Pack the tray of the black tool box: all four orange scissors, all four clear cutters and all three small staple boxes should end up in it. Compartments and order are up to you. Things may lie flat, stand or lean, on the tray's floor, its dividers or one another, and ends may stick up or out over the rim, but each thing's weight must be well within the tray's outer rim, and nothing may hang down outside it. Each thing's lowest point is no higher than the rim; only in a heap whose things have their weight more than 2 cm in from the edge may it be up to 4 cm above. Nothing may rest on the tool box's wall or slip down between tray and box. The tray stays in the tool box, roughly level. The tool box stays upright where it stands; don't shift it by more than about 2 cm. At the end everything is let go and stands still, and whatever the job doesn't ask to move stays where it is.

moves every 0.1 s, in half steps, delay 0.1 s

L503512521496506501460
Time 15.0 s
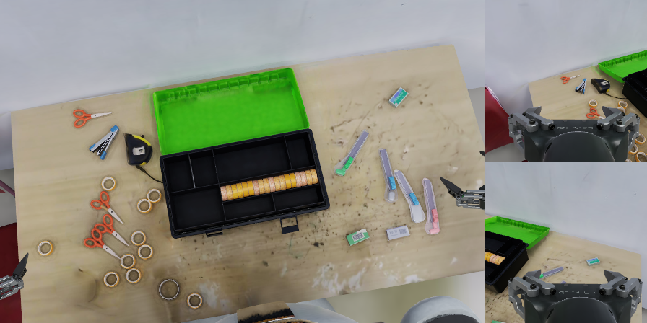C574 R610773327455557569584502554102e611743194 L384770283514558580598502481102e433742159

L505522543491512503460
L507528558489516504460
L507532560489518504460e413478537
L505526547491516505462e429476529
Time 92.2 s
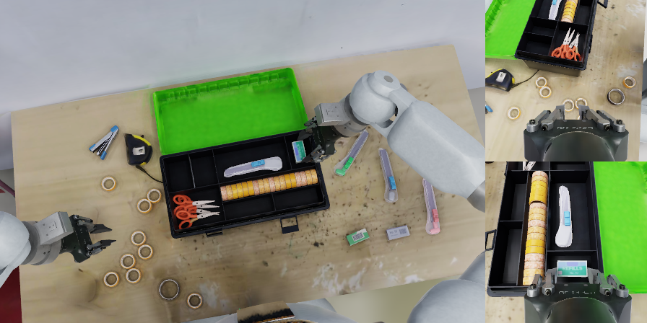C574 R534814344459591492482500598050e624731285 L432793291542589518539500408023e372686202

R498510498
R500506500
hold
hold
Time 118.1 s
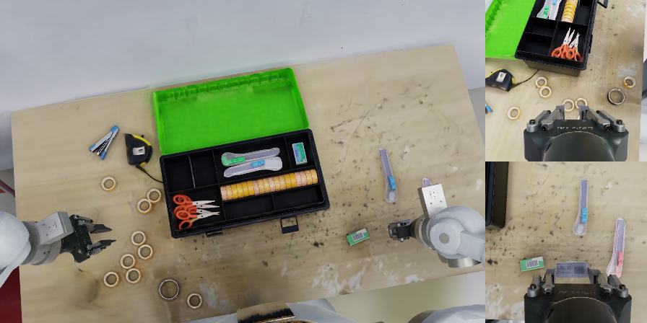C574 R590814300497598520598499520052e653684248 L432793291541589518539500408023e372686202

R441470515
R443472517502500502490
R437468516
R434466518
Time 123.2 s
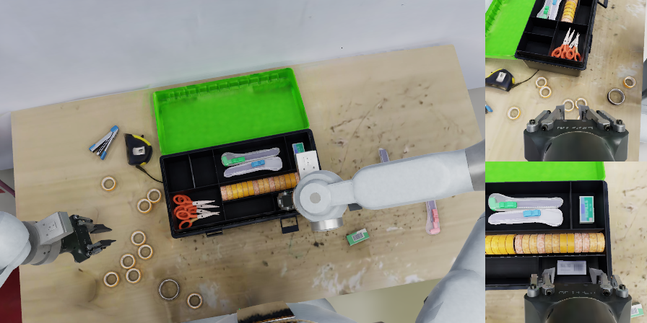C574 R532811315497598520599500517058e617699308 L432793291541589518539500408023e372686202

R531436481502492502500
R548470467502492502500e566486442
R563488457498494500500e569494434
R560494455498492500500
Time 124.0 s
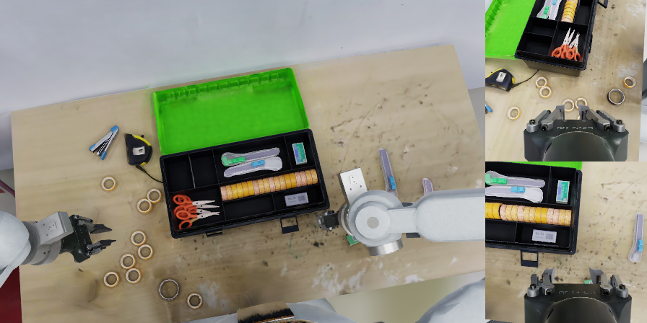C574 R551800303494598520596500528058e639691286 L432793291541589518539500408023e372686202

R545526471502492502500
R560536455496494499500
R555540458496494497500
R548544465498494500500
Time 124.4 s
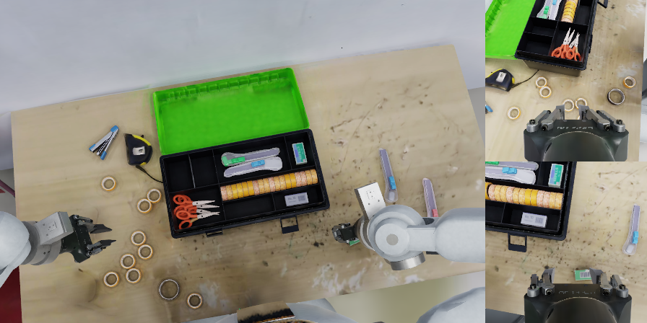C574 R560806298492598521594500534058e645689275 L432793291541589518539500408023e372686202

R545544469498496500500e518502452
R536532477
R525528484498500498500
R520526491
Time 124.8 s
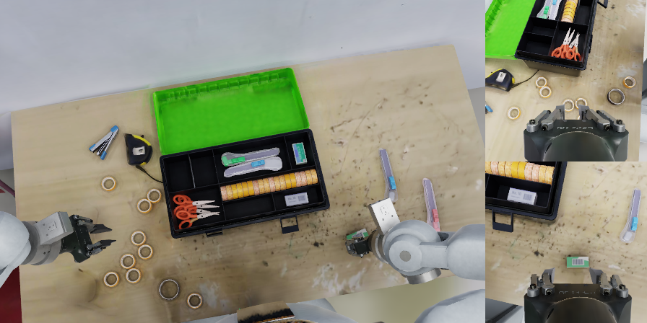C574 R567813293492598520593500537058e648689268 L432793291541589518539500408023e372686202

R518526489
R513522492500498500500
R511518494
R509514495
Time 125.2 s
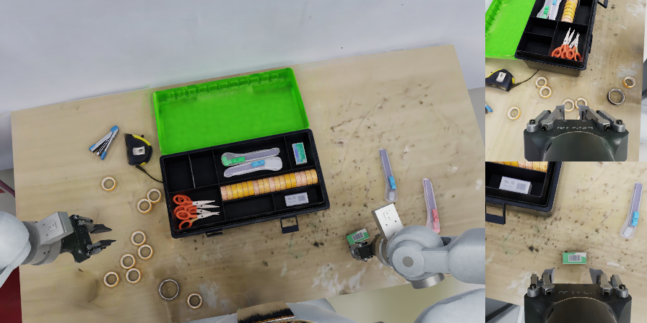C574 R570818291492598520592500538058e648690267 L432793291541589518539500408023e372686202

R507512495
R505510497
R507510495
R507510497
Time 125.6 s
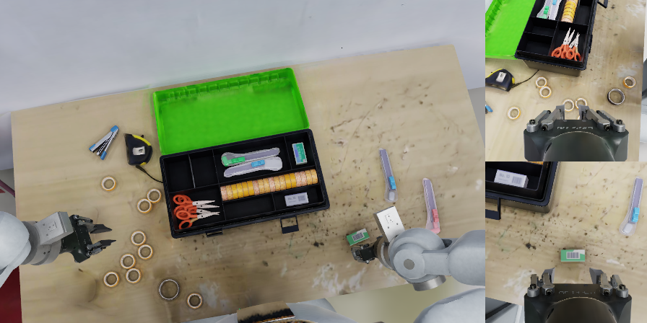C574 R571820290492598520593500538058e648690268 L432793291541589518539500408023e372686202

R505508497
R502504498
hold
hold
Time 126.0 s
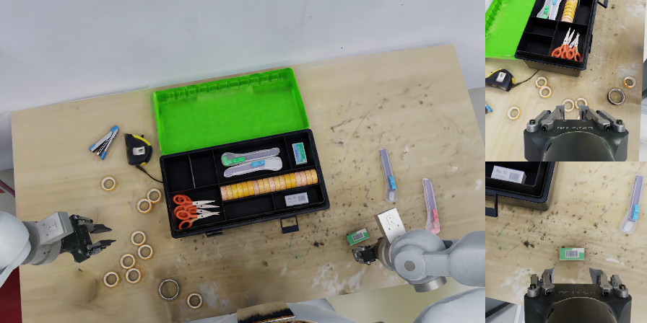C574 R572821290492598520593500538058e648691268 L432793291541589518539500408023e372686202

hold
R493518517500500500509
R489530531500500500509
R491524529500500500506
R497524520
R496526514
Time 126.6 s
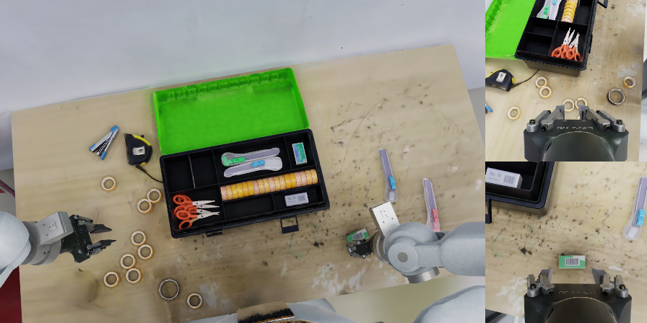C574 R570826294492598519592500538066e646693273 L432793291541589518539500408023e372686202

R498524510
R497520508
R499514506
R497512504
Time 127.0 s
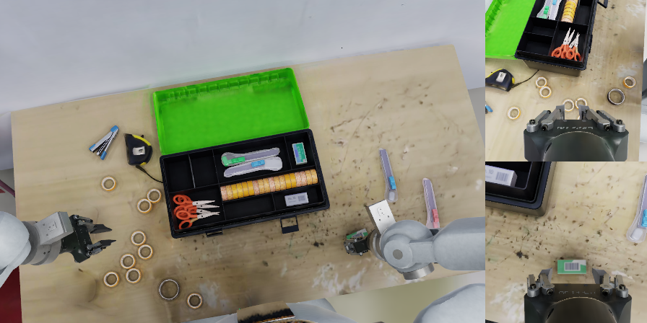C574 R570831295492598519593500538067e643696278 L432793291541589518539500408023e372686202

R497510504
R497510504
R499510504
R500512502
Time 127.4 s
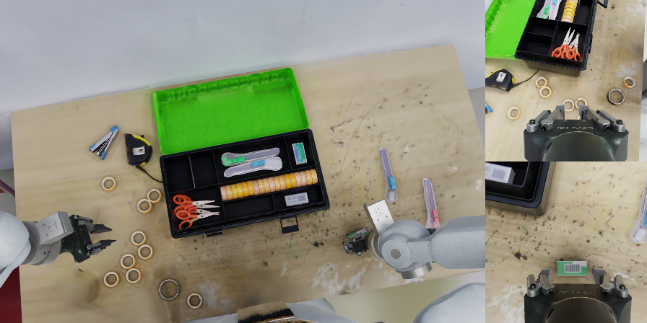C574 R570833296492598519592500538067e643697279 L432793291541589518539500408023e372686202

R500508502
R498504502e501506494
hold
hold
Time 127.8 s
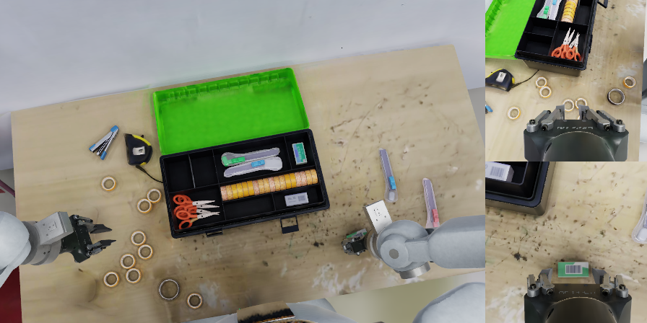C574 R569835296492598519593500538067e642699279 L432793291541589518539500408023e372686202

R504498503
R504498503
hold
hold
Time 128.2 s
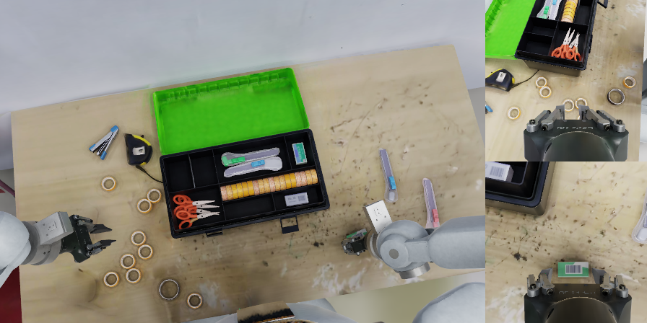C574 R569835296492598519593500538067e642699279 L432793291541589518539500408023e372686202

hold
R502500502500500500468
R500500500500498500468
R500500500500500500478
R500500500500500500485
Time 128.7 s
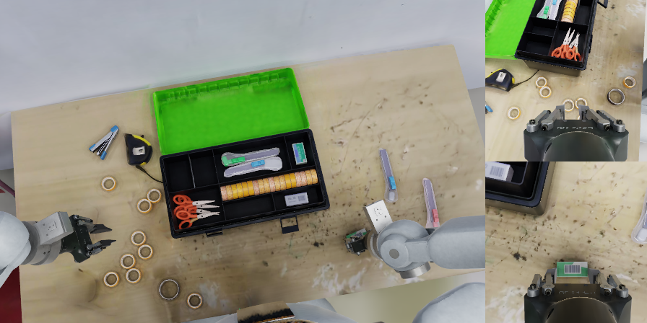C574 R570835296492598519592500538051e642699279 L432793291541589518539500408023e372686202

R500500500500500500485
R500500500500500500485
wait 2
R500488500
R500476500
R498456500
R496440501
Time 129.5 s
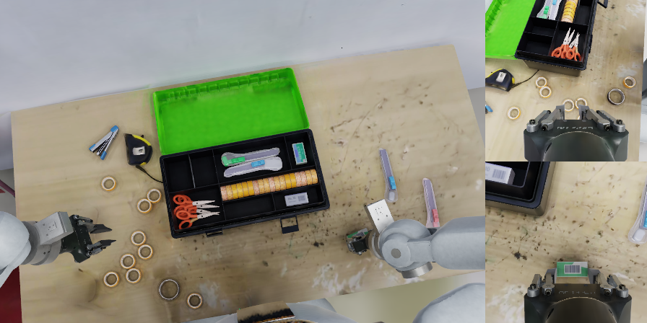C574 R570831296492598519592500539051e644697277 L432793291541589518539500408023e372686202

R493426503
R494422501
R493452503
R493484503
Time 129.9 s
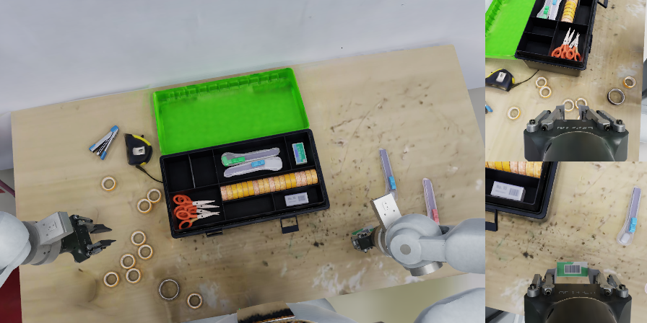C574 R570818296492598519592500539051e648691269 L432793291541589518539500408023e372686202

hold
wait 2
R483480503500502500490
R468460507
R441440513502504502490
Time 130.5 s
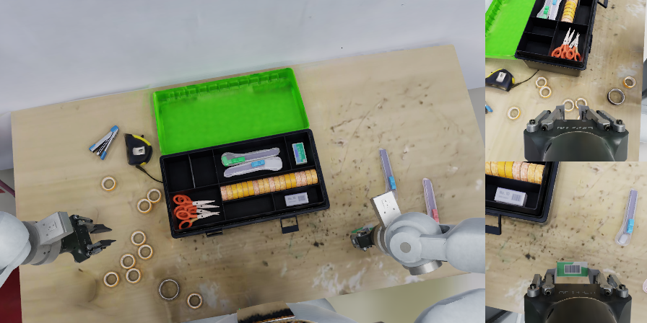C574 R569815296493598519593499537051e648690269 L432793291541589518539500408023e372686202

R431428515502506502490
R422440518501504504490
R424458518502502502490
R428468517502502500490
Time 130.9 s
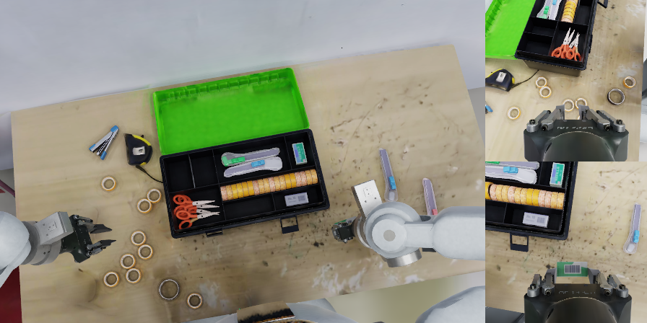C574 R556803299494598519595500532051e644692278 L432793291541589518539500408023e372686202

R454480511e476524535
R451492512502502502490e472530536
R440502511500506502490
R424500516502504502490
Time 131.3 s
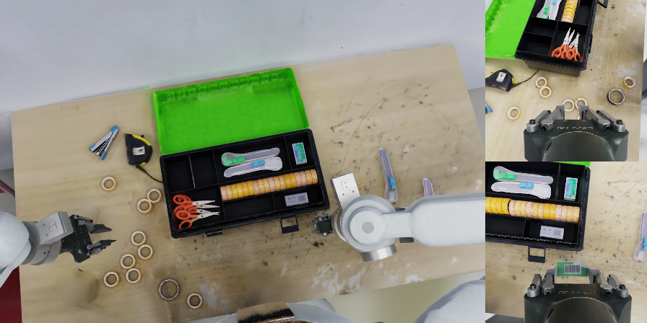C574 R545800301494598520596500529051e637697289 L432793291541589518539500408023e372686202

R454502509
R452502509500502500490
R439502513498506500490
R422500518500506502490
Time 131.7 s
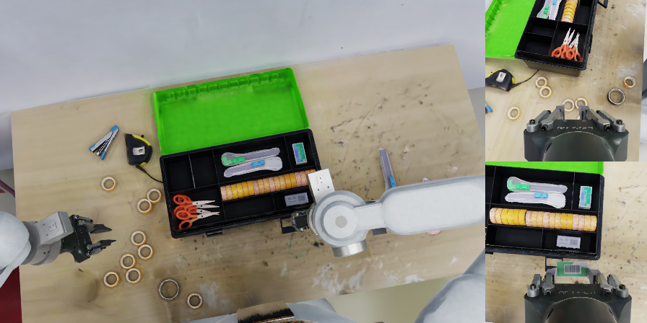C574 R534800304495598520596500526051e626702300 L432793291541589518539500408023e372686202

R451500512
R452502511502502500490e445498542
R439502513500504500490e427496551
R426500517500504500490
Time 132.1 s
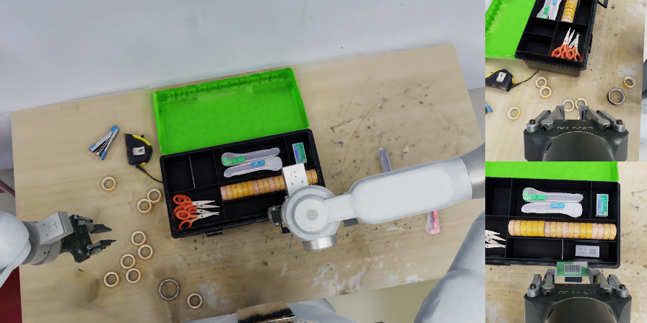C574 R522800306495598520597500523051e614705309 L432793291541589518539500408023e372686202

R455502513
R453508513502504500490
R441518513e426492535
R429520513500504500490e415488539
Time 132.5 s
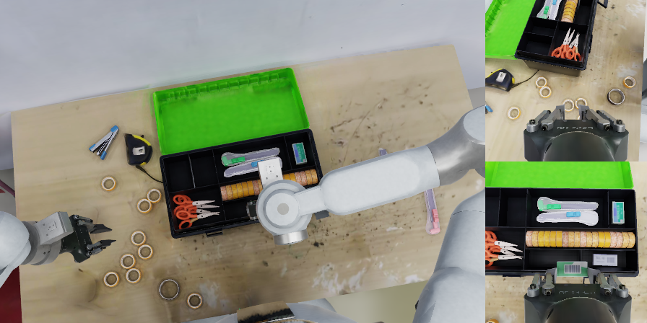C574 R511801308496598520598500520051e601707316 L432793291541589518539500408023e372686202

R461536516
R485548506
R500550498
R496538499e481496507
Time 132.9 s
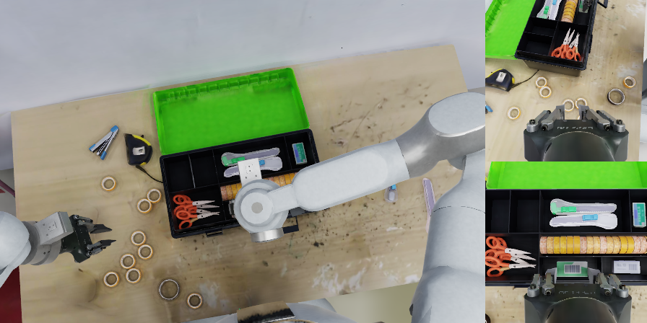C574 R504807310496598521598500519051e591707320 L432793291541589518539500408023e372686202

R498530500e480486509
R499522504
R502520500
R500518500
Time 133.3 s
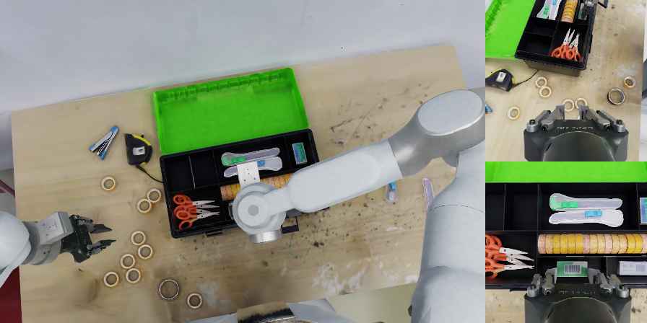C574 R504813310496598521598500519051e588707320 L432793291541589518539500408023e372686202

R498516498
R498514500e487490506
R498514498e487488506
R502512502
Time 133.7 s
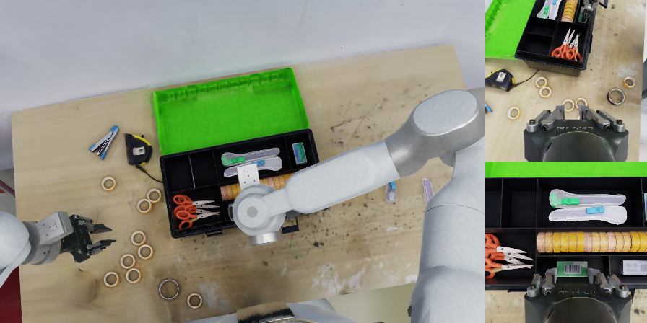C574 R504816310496598521598500519051e587707321 L432793291541589518539500408023e372686202

R500512500
R498508500
R498504500
hold
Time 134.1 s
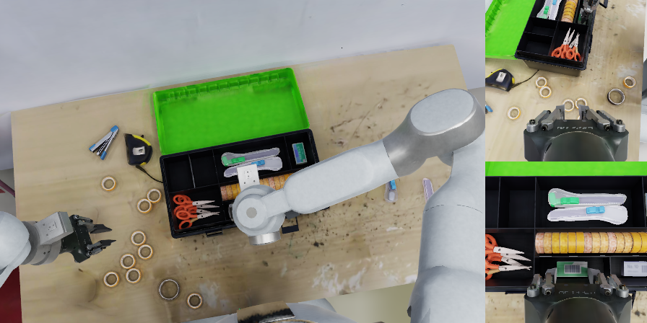C574 R504817310496598521598500519051e586707321 L432793291541589518539500408023e372686202

hold
R498502500500500500514
R498502500500500500507
hold
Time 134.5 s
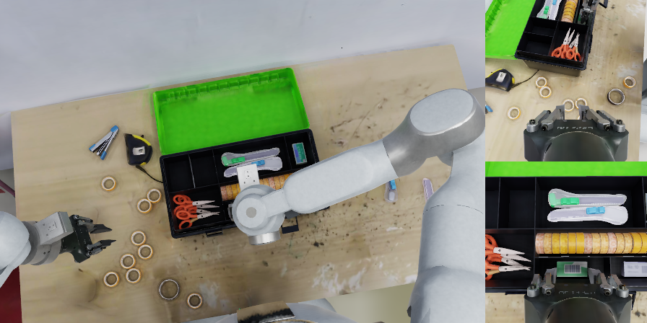C574 R504817310496598521598500518055e586707321 L432793291541589518539500408023e372686202

hold
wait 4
R500476500
R500452500
R503424505
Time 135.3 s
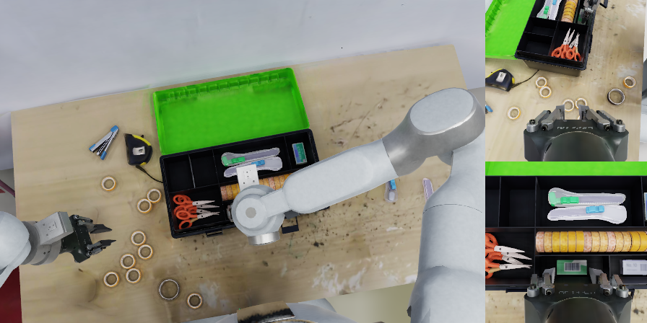C574 R504816310497598520598499519057e586707321 L432793291541589518539500408023e372686202

R511410506504500503500
R535434512506500503500
R557466513508500503500
R567484511506500501500
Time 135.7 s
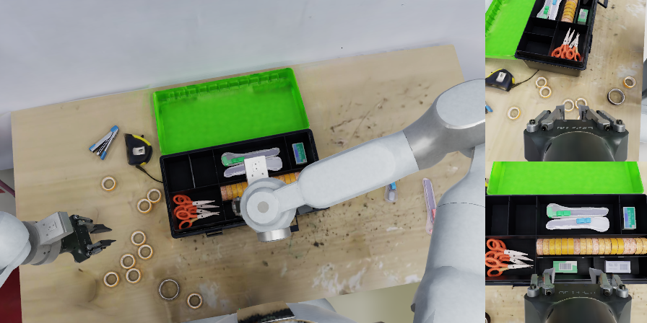C574 R507802311496597522598500518057e592698321 L432793291541589518539500408023e372686202

R567490509506500501500
R571494513508502501500
R573498510506502501500
R571498509506500501500e569474462
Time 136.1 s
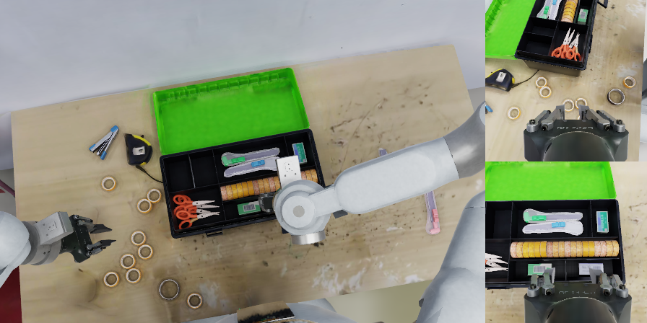C574 R520800314495596528598500517057e606694316 L432793291541589518539500408023e372686202

R573498512506502501500e570476456
R573498512506502499500
R573500510508502499500
R571498509508502501500
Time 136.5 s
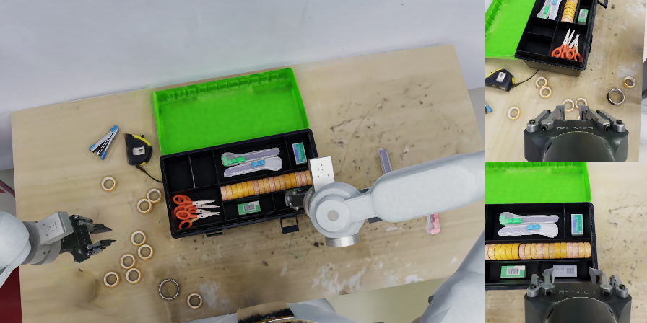C574 R536800317494594534599500517057e622689306 L432793291541589518539500408023e372686202

R572500507506502501500
R573500512506502501500e572498416
R575502510506502501500e571500408
R571504509508504501500
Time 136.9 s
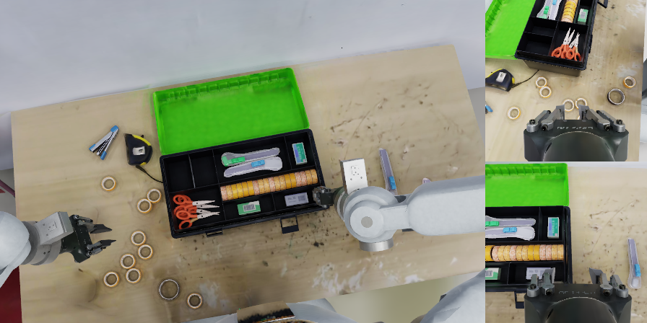C574 R549800320493592538599500517057e634687294 L432793291541589518539500408023e372686202

R570512507508502501500
R570520507506502501500
R573524510506504499500
R571528511506504499500
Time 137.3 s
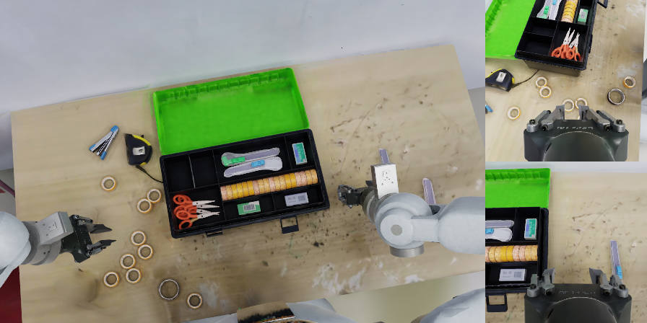C574 R564802323492589545599501516057e645686276 L432793291541589518539500408023e372686202

R571532509504504499500
R571532509506504499500
R569534509506502499500e516502448
R568536507504502501500
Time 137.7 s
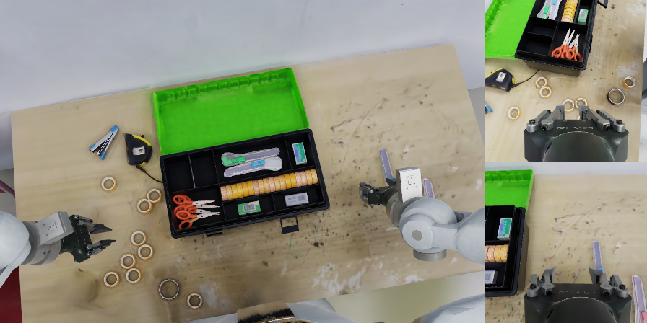C574 R576808325492587549599501516057e649686265 L432793291541589518539500408023e372686202

R563530510504504499500
R547518510
R530522503
R524524504502500500500
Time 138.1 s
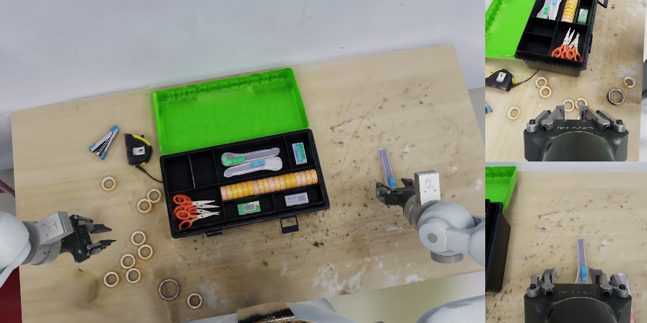C574 R586814327492585551599500514057e651686260 L432793291541589518539500408023e372686202

R520524503
R516520501
R512516502
R510514502
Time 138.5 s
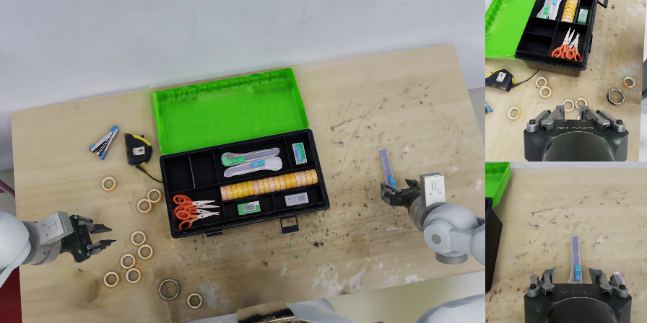C574 R589818327492585552599500514057e650686261 L432793291541589518539500408023e372686202

R508510501
R508510501
R508510501
R508510501
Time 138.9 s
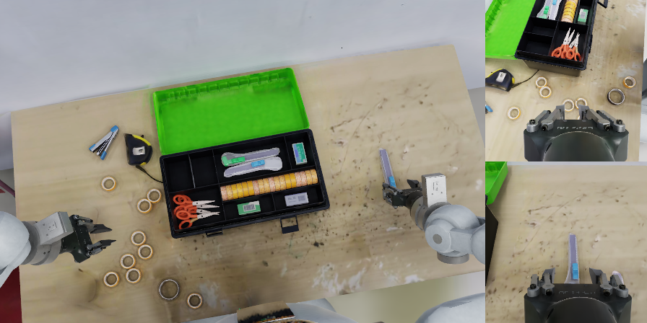C574 R591820328492585552599500514057e650687263 L432793291541589518539500408023e372686202

R506508501502500500500
R502504500
hold
hold
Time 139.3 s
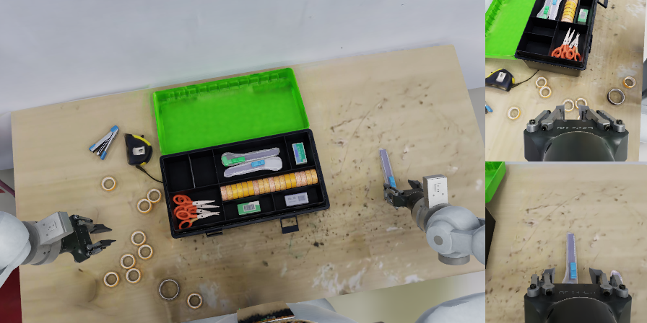C574 R592821328492585553599500514057e650687264 L432793291541589518539500408023e372686202

hold
hold
R498518514500500500486
R494532525500500500486
R497528522500500498491
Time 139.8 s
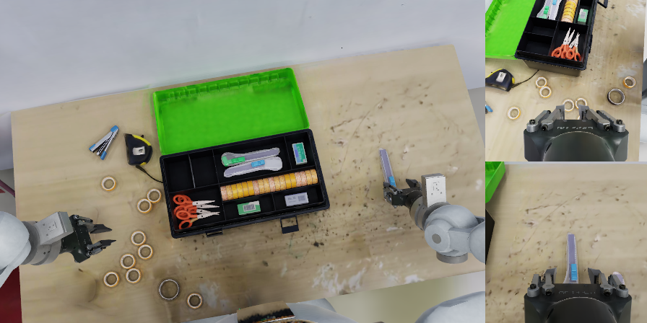C574 R592823329492584553599501514053e649688265 L432793291541589518539500408023e372686202

R500524514
R500526512
R500524510
R499520508
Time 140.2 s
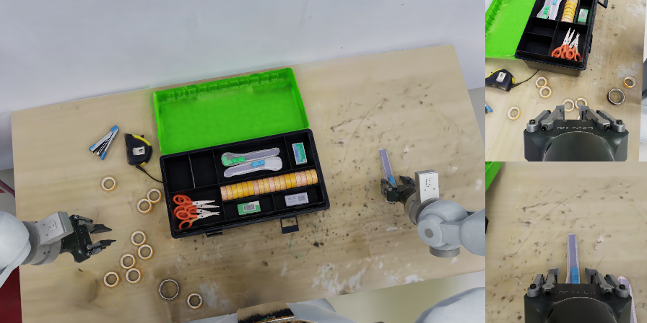C574 R591828332493584553599500514044e646691273 L432793291541589518539500408023e372686202

R499514508
R499510506
R501510506
R499510504
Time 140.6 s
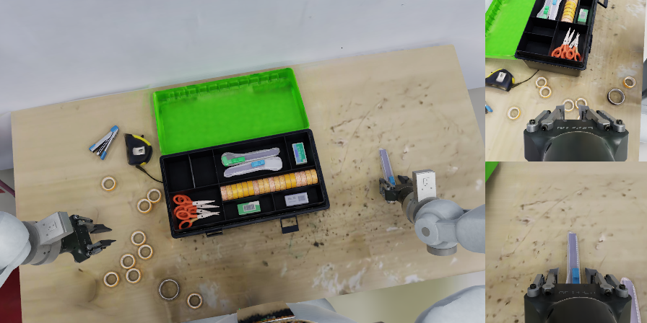C574 R591832333493584553599500514044e645693276 L432793291541589518539500408023e372686202

R499510506e500508500
R499510506e500508500
R500508502
R500502502
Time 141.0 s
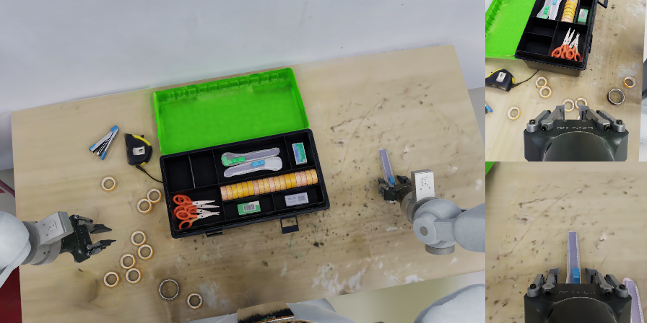C574 R591834334493585553599500514044e644695277 L432793291541589518539500408023e372686202

hold
hold
hold
hold
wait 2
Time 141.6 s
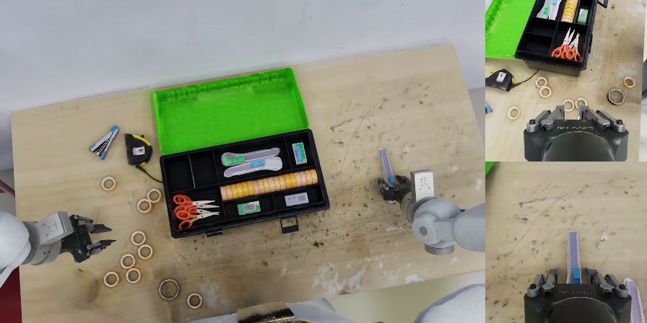C574 R591834334493584553599500514044e644695277 L432793291541589518539500408023e372686202

hold
R500500500500498500467
R500500500500498500467
R502500500500500500478
R502500500500500500483
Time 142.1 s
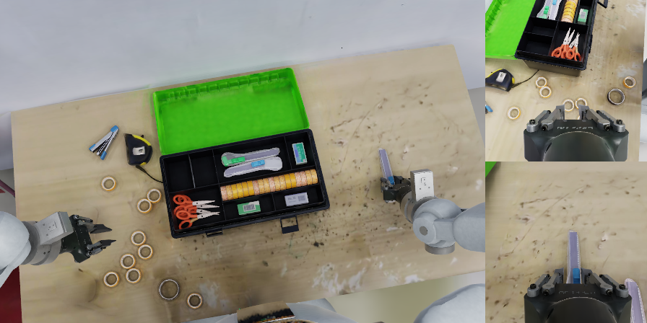C574 R590834334492584553599500515028e644695277 L432793291541589518539500408023e372686202

R504500501500500500483
R504500501500500500483
hold
hold
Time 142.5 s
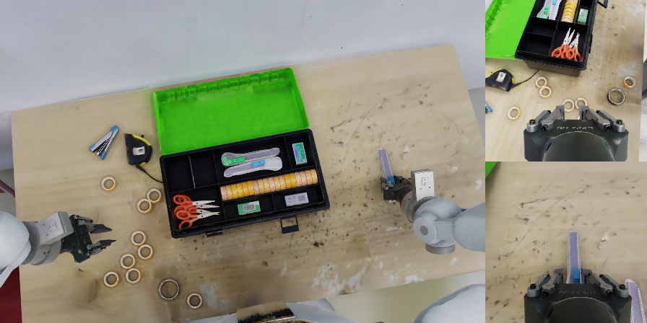C574 R590834334492584553599500515028e644695277 L432793291541589518539500408023e372686202

R502488500
R502478500
R498454500
R498438500
R495426503
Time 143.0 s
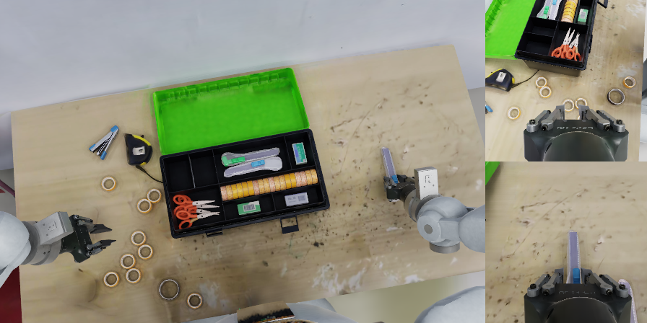C574 R591829334492585552599500515028e646691272 L432793291541589518539500408023e372686202

R493420503
R493448505
R493480505
hold
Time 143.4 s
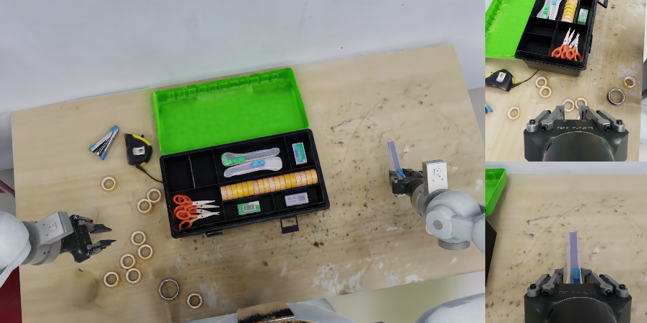C574 R591817334492585553599500515028e650687263 L432793291541589518539500408023e372686202

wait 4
R484488501500492500490
R467474501500484502490
R449462504499474504490
R443456503499470504490
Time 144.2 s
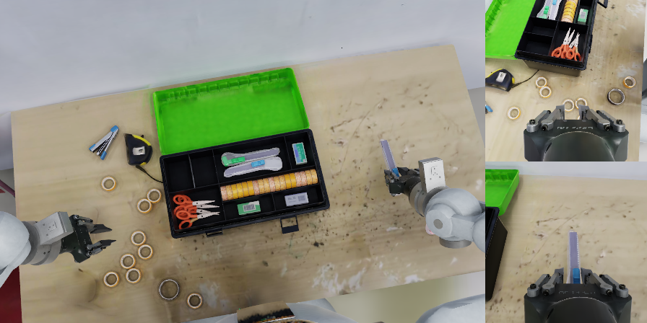C574 R586814334487585551597501524028e651686261 L432793291541589518539500408023e372686202

R440452507499468504490
R439452504499464504490
R440454507501464504490
R441460505499466504490
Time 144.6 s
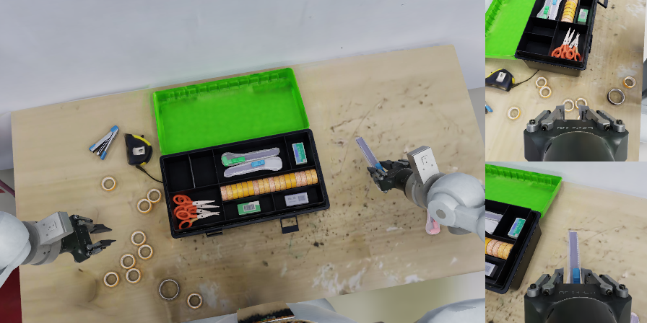C574 R574805334472585545588503548028e651685258 L432793291541589518539500408023e372686202

R439472504500466502490
R432480507500464502490
R432492505497462504490
R436498508500464502490
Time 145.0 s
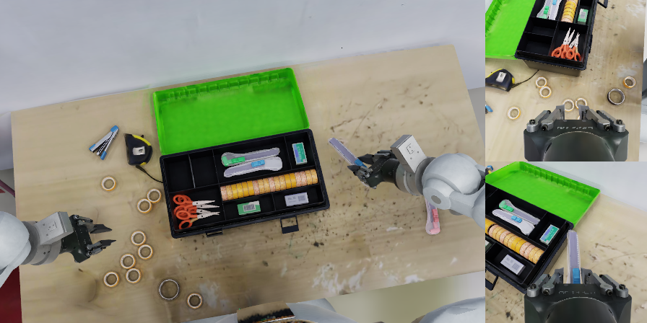C574 R560799334459585534572506570028e650685263 L432793291541589518539500408023e372686202

R438502506498464502490e481516554
R435500504498462502490e477518557
R436502506498466502490
R435502502498464502490
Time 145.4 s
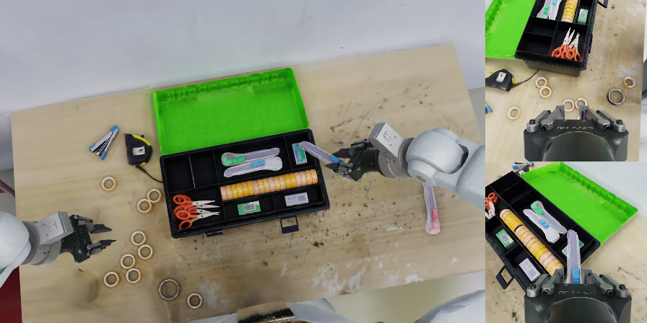C574 R547799334450584521550508586028e646687274 L432793291541589518539500408023e372686202

R434500506498464502490
R434500508498464502490
R432500507498464500490
R430500507498464500490
